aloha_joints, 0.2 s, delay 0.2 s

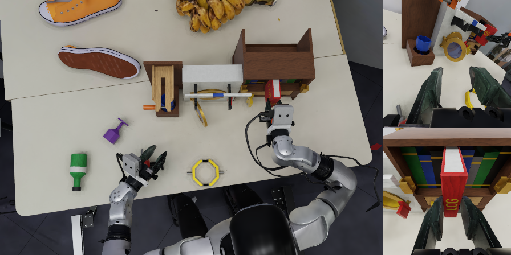R joints -39 -58 26 -35 90 25 -73, 352 -173 163, 92 -16 -35, -17 -99 0, 22. L joints 7 84 -13 -8 -92 -5 -40, 284 183 130, 66 -73 -16, -63 -66 42, 41. Camera 140 118 1106, 19 -4 -98, -21 -98 0
[0.122, 1.462, -0.227, -0.136, -1.611, -0.087, -0.703, 0.50, -0.674, -1.004, 0.450, -0.608, 1.574, 0.441, -1.277, 0.27]

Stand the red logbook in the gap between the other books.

[0.122, 1.462, -0.227, -0.136, -1.611, -0.087, -0.703, 0.51, -0.695, -0.997, 0.457, -0.559, 1.559, 0.448, -1.239, 0.05]
